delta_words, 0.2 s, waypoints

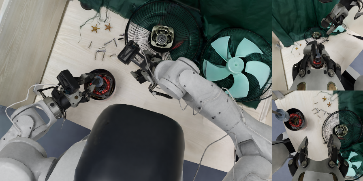R 12 1112 257, -45 82 35, 61 0 79, 70. L -133 1079 203, 77 21 60, 62 0 -79, 6. Camera 1321, 0 99 15, 100 0 0

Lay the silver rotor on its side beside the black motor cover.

R right 0 close 1 L up 3 away 1 tipaway 0 close 6
